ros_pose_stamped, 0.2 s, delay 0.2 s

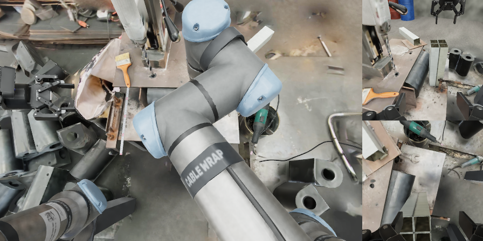R 459 -134 360, 2 -6 -100, -96 -28 0, 87. L 429 282 366, 27 -82 -50, -95 -31 -1, 82. Camera 213 -112 893, 30 8 -95, 10 -99 -5
right_pose: {position: {x: 0.4591, y: -0.1339, z: 0.3597}, orientation: {x: 0.799, y: -0.601, z: 0.025, w: 0.020}}
right_gripper: {position: 0.0873}
left_pose: {position: {x: 0.4289, y: 0.2819, z: 0.3660}, orientation: {x: 0.702, y: -0.509, z: 0.405, w: 0.290}}
left_gripper: {position: 0.0823}

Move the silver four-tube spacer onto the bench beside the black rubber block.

right_pose: {position: {x: 0.4424, y: -0.2280, z: 0.3764}, orientation: {x: 0.799, y: -0.601, z: 0.025, w: 0.021}}
right_gripper: {position: 0.0876}
left_pose: {position: {x: 0.4288, y: 0.2819, z: 0.3660}, orientation: {x: 0.702, y: -0.509, z: 0.404, w: 0.291}}
left_gripper: {position: 0.0822}
